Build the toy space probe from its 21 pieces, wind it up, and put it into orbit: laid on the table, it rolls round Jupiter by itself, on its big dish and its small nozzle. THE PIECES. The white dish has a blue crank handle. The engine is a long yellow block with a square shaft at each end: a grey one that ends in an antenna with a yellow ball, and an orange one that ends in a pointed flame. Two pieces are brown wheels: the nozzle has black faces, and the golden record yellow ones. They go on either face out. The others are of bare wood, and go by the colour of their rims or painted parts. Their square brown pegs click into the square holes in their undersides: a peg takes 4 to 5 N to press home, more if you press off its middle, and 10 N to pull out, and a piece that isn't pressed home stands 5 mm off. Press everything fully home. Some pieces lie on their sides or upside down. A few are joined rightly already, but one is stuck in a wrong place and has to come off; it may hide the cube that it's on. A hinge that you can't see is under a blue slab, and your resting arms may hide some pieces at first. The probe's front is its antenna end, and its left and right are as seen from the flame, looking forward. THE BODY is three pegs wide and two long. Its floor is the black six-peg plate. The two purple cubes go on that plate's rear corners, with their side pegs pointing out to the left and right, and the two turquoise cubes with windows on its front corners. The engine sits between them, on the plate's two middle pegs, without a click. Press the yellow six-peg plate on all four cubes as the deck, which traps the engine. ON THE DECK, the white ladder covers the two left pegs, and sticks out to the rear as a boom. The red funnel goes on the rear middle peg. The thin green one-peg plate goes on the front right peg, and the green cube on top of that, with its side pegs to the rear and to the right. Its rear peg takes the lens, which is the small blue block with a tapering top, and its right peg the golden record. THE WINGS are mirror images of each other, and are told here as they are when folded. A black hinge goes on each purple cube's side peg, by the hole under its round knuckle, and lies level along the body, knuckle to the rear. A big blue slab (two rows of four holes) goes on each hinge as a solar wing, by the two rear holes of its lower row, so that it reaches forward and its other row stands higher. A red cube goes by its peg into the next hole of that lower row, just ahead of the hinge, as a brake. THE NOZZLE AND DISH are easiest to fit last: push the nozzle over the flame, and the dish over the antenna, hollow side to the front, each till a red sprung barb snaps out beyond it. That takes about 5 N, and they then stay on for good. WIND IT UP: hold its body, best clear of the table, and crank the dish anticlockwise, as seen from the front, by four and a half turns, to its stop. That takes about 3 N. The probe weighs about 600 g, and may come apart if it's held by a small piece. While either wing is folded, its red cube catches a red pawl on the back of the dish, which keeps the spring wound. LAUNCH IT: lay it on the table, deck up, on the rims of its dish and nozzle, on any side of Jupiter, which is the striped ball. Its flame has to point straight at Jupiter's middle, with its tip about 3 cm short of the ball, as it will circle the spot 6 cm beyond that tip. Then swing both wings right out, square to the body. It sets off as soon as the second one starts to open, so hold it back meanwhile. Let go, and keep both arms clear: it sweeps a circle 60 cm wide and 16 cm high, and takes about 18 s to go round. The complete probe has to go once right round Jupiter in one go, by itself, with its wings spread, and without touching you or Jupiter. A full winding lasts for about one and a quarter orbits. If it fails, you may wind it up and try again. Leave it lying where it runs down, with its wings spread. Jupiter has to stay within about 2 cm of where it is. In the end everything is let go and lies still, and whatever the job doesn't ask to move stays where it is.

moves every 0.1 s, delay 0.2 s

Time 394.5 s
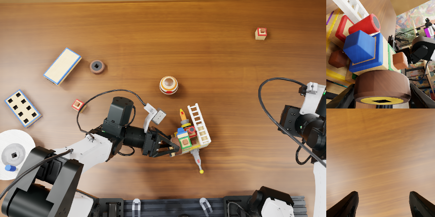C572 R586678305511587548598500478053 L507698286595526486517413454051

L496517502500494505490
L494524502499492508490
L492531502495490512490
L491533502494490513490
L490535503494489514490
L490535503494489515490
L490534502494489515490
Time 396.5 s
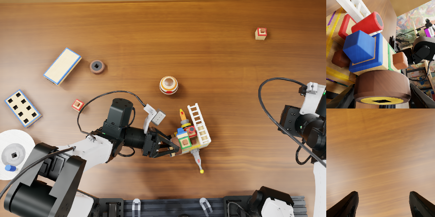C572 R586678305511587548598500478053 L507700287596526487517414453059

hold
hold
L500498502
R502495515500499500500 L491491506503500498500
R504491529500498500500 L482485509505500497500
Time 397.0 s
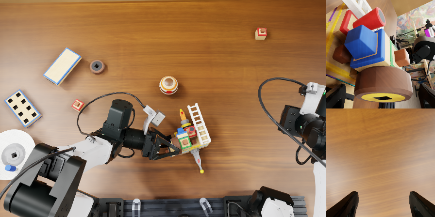C572 R586678305511587548598500478053 L507700286596526487517413454073

R505487532 L483480514510501495500
R505484538503497500500 L484478522517501496500
R504482542504496499500 L481483523516499500500
R504481549504495499500 L477487525517497503500
R500485536503495499500 L484489523518499502500
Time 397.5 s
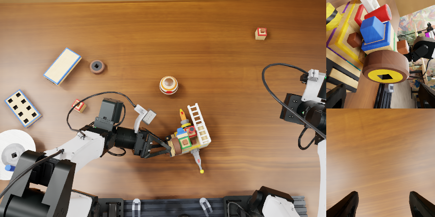C572 R589678316510588546598500478053 L499699287595530489523411462073

R499488536503495499500 L485492525517498505500
R498489541503494499500 L484493525515496508500
R499490550503494500500 L480494528513493511500
R498492537502495500500 L485493524511495509500
R497494537503495500500 L484495522508494510500
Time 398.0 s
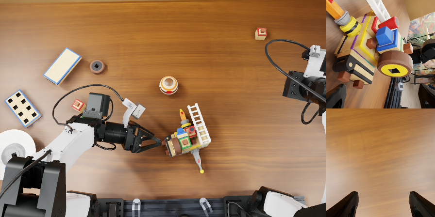C572 R591677331509588546598500482053 L491698293592539498534418454073

R496495542504494500500 L482496521506493511500
R496498550504494500500 L478496523506491513500
R495499537502494500500 L483495521506494510500
R494500537502494500500 L482495520505493510500
R494500542503494500500 L480495520504492511500
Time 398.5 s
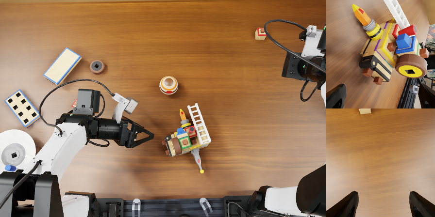C572 R592680345507588546599500485053 L485698297585551507549425455073

R493504549503494500500 L476493521505491513500
R492505536502495501500 L481493519504493510500
R491507535503495501500 L479493518504492510500
R491506539504494501500 L477494517503491511500
R491510546503494501500 L473492519504490513500
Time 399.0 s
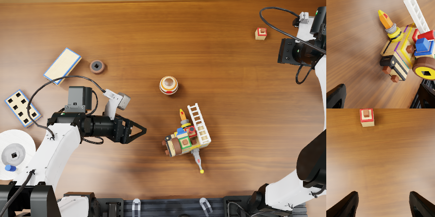C572 R593685358506588547599500488053 L478698300577562515562433459073

R490510535501494501500 L479491518504492510500
R490512534502494500500 L477490517504491510500
R489512538503494500500 L474489515503490511500
R488516543503494500500 L469487517504488512500
R488514532502495501500 L476487516504491510500
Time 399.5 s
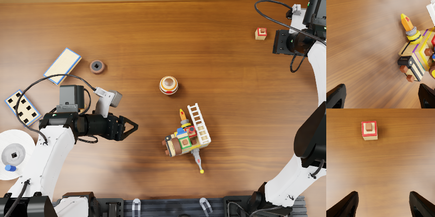C572 R592692371505588548600500491053 L470698302566572523574443466073

R488517530502495501500 L474487514503490510500
R488518534503495501500 L471486513503489511500
R487522540503494501500 L466484514504487513500
R486518528501494501500 L475486513504491510500
R487519524501495501500 L469484511503488512500
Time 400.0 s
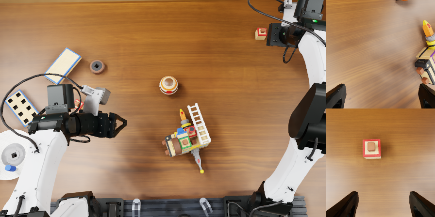C572 R591701383503587549600500494053 L461695305552579532585454475073

R489517525503496501500 L461482509503484514500
R490511522503496500500 L467482510504487512500
R489508514501496501500 L464480508504486513500
R489500511502497501500 L460480504502484515500
R490495511503497501500 L465481505503486513500
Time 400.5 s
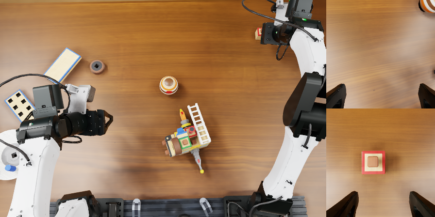C572 R590710387502588548600500496053 L451692305536585539593466488073

R489495510502497501500 L463478504504484513500
R489495510502497501500 L459477499503482514500
R491498507501497500500 L465479500502485512500
R494503502 L465476500503485512500
R498505499 L466478498502485512500
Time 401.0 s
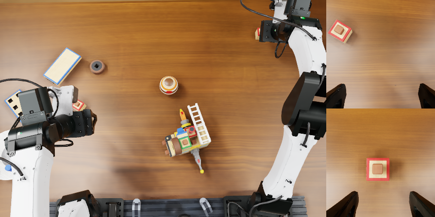C572 R588708390501586550600500498053 L439687303514588545598482505073

R500503499 L466478496503485512500
L474480499503489510500
L477482498502490508500
L479483498502491507500
L480482498502491507500
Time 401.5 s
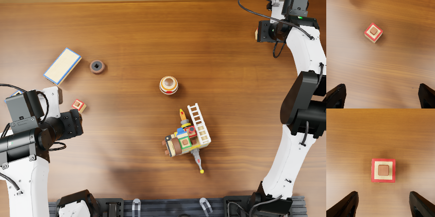C572 R588709390500587549600500499053 L431683301499588547598492518073

L482482499503492506500
L483483499502493506500
L484484499502493505500
L484484500502493505500
L485483500503493505500
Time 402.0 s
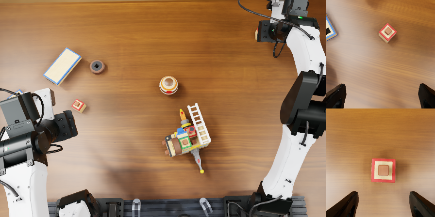C572 R588709390500587549600500499053 L427681298491588546597497525073

L487485500502494505500
L489486501502496504500
L491487502502497503500
L492488503502497502500
L493488503502498502500
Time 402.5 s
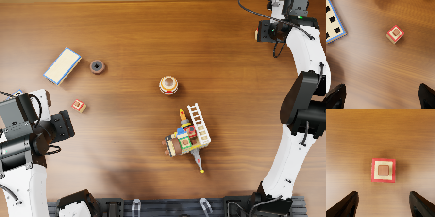C572 R588709390500587549600500499053 L425680298486588546596499529073

L493488503502498502500
L494491502501498502500
L496496501
L498499501
hold
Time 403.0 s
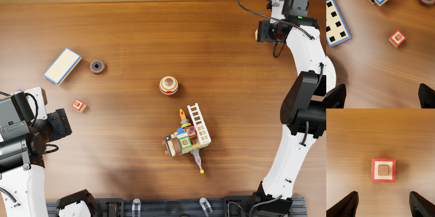C572 R588709390500587549600500499053 L423677298484586548595501531073

hold
hold
hold
R503507504500502500500
R505515509500503499500
R504521511500503499500
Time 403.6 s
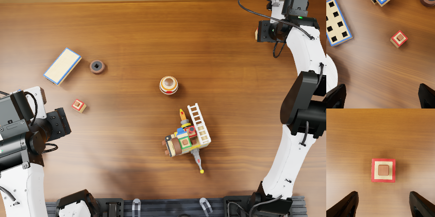C572 R588709390500587550600500499053 L423677298483587547595501532073

R503524510
R503517508
R502510508501503500500
R502506509502503500500
R502507509502503500500
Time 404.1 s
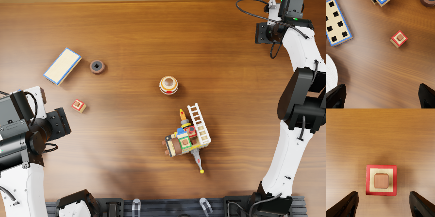C572 R588717393501588548600500498053 L423677298483587547595501532073

R501508507
R501509505
R501509506
R501506506
R499504505501501500500
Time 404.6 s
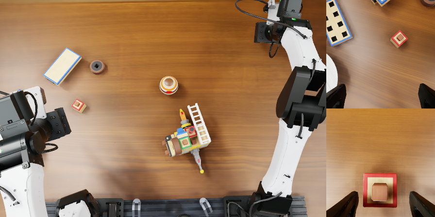C572 R589719395501587549600500498053 L423677298483587547595501532073

R497503504501500501500
R497502503
R497502503
R498503502
R498503502
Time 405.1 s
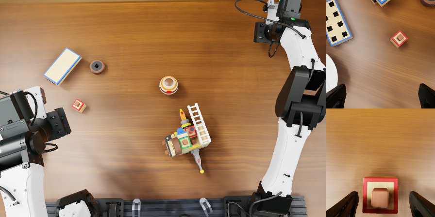C572 R588719396501587549600500498053 L423677298483587547595501532073

R498503502
R498503502
R498503501
R499503501
hold
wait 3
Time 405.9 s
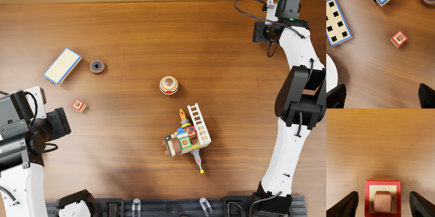C572 R588720396501587550600501497053 L423677298483587547595501532073

R500500500500500500467
R500500500500500500467
R500500500500500500484
R500500500500500500490
R500500500500500500490
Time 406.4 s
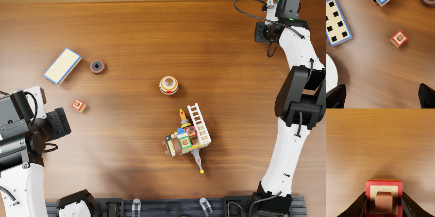C572 R588720396501587550600501497031 L423677298483587547595501532073

R500500500500500500490
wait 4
R502485499501501499490 L503502511504507501500
R503470498 L506504523507514501500
R503470498 L507507519505514501500
R489467500502501504490 L512514514502516500496
R474466499502501509490 L513516514503517500500
R463464500503501513490 L514517516503518500500
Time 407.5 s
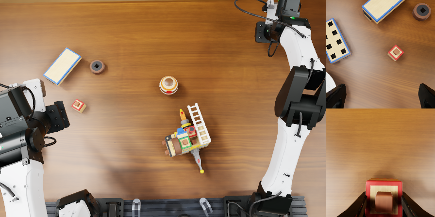C572 R588719395500589546600502496031 L422674305485581557597502523071

R455465498502501515490 L515519514502519500500
R454465494501502517490 L515518513503520501500
R454465492500503518490 L516517513504520501500
R467467494501503513490 L514516507501515500500
R467468492500503513490 L513516506501515501495
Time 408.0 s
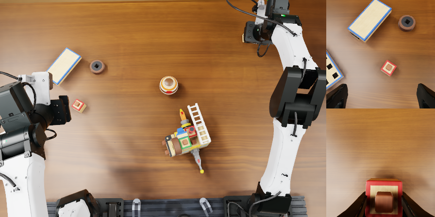C572 R572718392486590541598518494031 L425675314494575566600504505069

R464468489498504514490 L513516509503516501495
R459468487497504516490 L515516510505518502500
R454467486497504517490 L516517509505518502500
R453466485496504517490 L516516509505519503500
R457468483495505516490 L516516508505518503500
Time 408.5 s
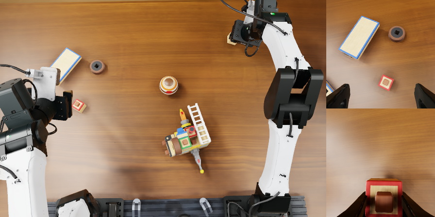C572 R557716389473589537594533488031 L427676320502569573599509489065

R458470481493505516490 L517516506505519503500
R458471478492505516490 L517516505505519503500
R461471479492505516490 L517515505505518503500
R460469477492504515490 L516515504506518504495
R460468474490504515490 L516515503507518504495
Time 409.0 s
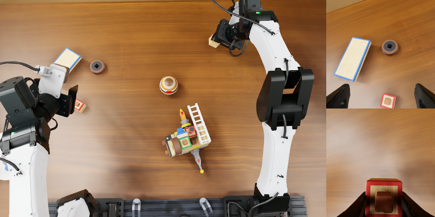C572 R540713383460587529585547478031 L430676326512561579594518472065

R462469473490504515490 L516515501506517504500
R462468472489504515490 L517516500506517505500
R462468470488505515490 L516515500507517505500
R465468471489504514490 L516515499507517505500
R465468468487504513490 L517515498507517505500
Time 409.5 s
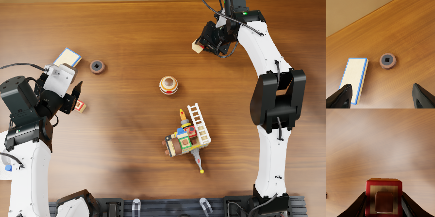C572 R525709375447583518576555465031 L434676330521551583586531460061

R465467466486504513490 L517514497508517505500
R469468469487504512490 L516514496507516505500
R469467468486504512490 L517514495507516505500
R469467465485504512490 L517514495508516506500
R472468467486504511490 L516514494507515505500
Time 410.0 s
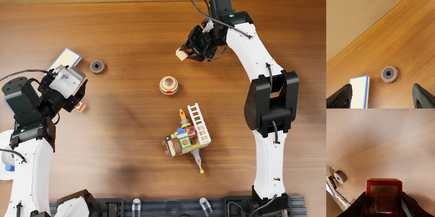C572 R512705365438578506567557451031 L437676332531542585575544451061

R472467465485503511490 L517515492507516506494
R471466463483503511490 L518514492509516506494
R476468467485503510490 L516513491508515506500
R475467465484503509490 L517514490508515506500
R475466462482503509490 L518513489510516507500
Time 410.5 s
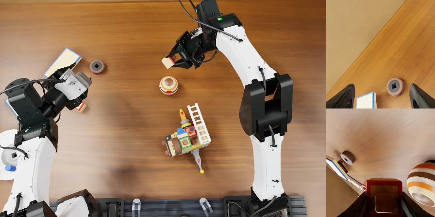C572 R500700354430571493559551437031 L441676334540534585562558447055

R479467465484503508490 L516514489508514505500
R478466463483502508490 L517515487508515506500
R479465461481503508490 L518513486510515507500
R483467466484502507490 L516513486508514506500
R482466464482502507490 L516514485508514506500
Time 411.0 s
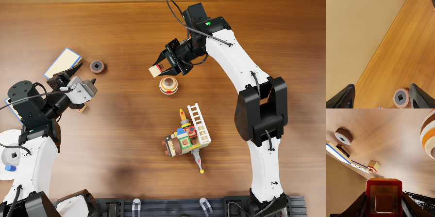C572 R491695343426564481553540425031 L445675333549525583547572450055

R481464461480502506490 L517513485511515507500
R485467466483502506490 L515514485509513505500
R484465463482502506490 L517515482509514506500
R485464460479502505490 L518514481511515507500
R490468468484501504490 L515513483509512506500
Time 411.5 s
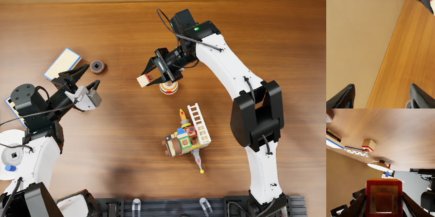C572 R483689332423555469550524417031 L449675332558518579533584457055

R495473478490501504490 L516514481509513506500
R501478487495501504490 L518513479512514507500
R504480490497500503490 L520514476515516508500
R504481491499500503490 L521515474515517509500
R504481492500500503490 L521515472515517509500
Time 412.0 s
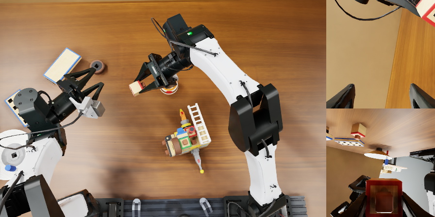C572 R479686326422550463549512414031 L453675329567510574517594471055

R503483494 L521513471517517509500
R502489496 L521514470517517509500
R502497498 L521515469516517509500
R501503499 L521514468516516509500
R501503499 L520513469516515508500
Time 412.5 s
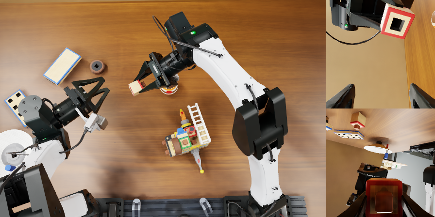C572 R480680324420548463548515414031 L458677323578504563501600493055

R500502500 L517512474512513506500
L517512481506510503500
L517511486503507501500
L516511489500505500500
L515513491496503499500
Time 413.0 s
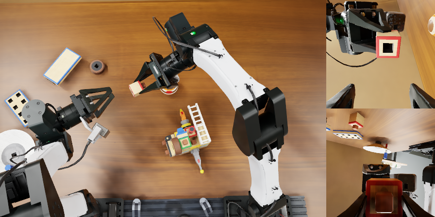C572 R480680324420548463549514414031 L463677319584500554491599514055

L513511493496502499500
L512511495496501499500
L509511495496500499500
L506511495496500498500
L504511494496500498500
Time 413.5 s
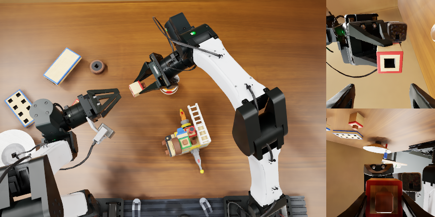C572 R480680324420548463549514414031 L467677318586500550491598515055

L504512493493500498500
L504511492493500498500
L503510492495500499500
L503506494
L502502496
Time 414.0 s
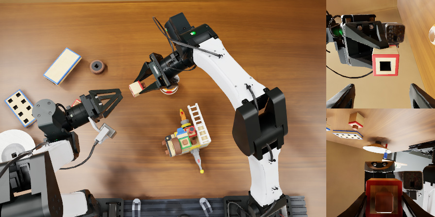C572 R480680324420548463549514414031 L468679318586501551492599512055

L501500497
hold
hold
hold
hold
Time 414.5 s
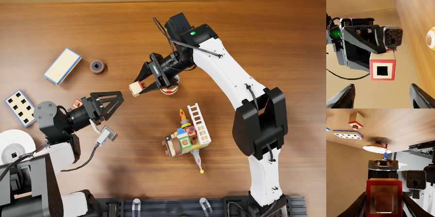C572 R480680324420548463549514414031 L468680317586501550492599511055

L507500504
L514500508
L512500508
L510502512
L509501514500498499500
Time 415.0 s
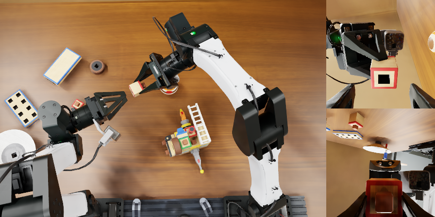C572 R480680324420548463549514414031 L472680317587501549492599512055

L509500514
L507499514
L506497514
L506496514
L504495514
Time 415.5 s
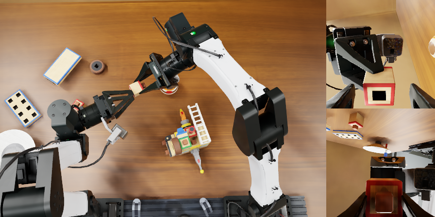C572 R480680324420548463549514414031 L476681319587502549492599511055

L504495514
L505495514
L504495513
L501495511
L499494511
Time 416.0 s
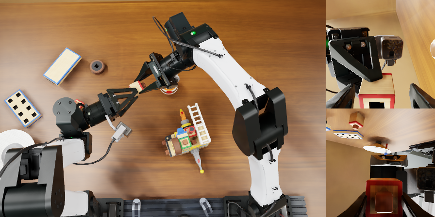C572 R480680324420548463549514414031 L479681320587502550492599511055

L499494510
L500494509
L500495509
L500496507
L500498504
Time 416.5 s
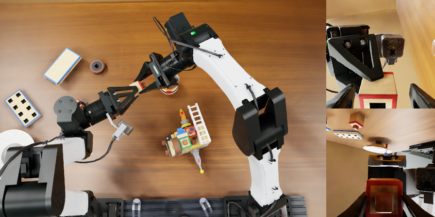C572 R480680324420548463549514414031 L479680322586501550492599512055

hold
hold
hold
L500500500500500500465
L500500500500500500465
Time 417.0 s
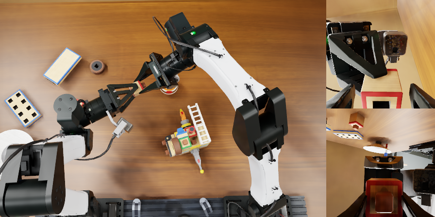C572 R480680324420548463549514414031 L479680323586501550492599512055

L500500500500500500484
L500500500500500500490
L500500500500500500490
L500501500500500500490
hold
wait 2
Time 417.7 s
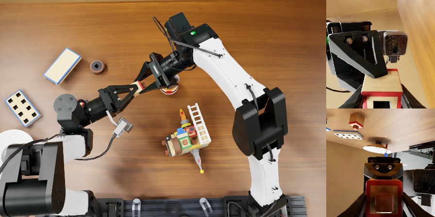C572 R480680324420548463549514414031 L479680323586501550492599512031

hold
R500500500500500500523
R500500500500500500523
R500500500500500500514
hold
hold
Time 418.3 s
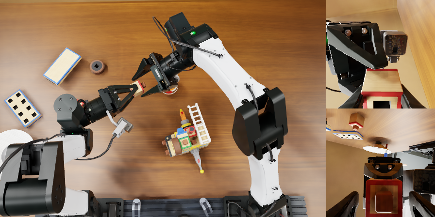C572 R480680324420548463549514414053 L479680323586501550492599512031

hold
R511497509501500501500
R521494517502501501500
R531489521509501500500
R538485521514500499500
R533485515516499499500
R533489512521498498500 L492501513496495499490
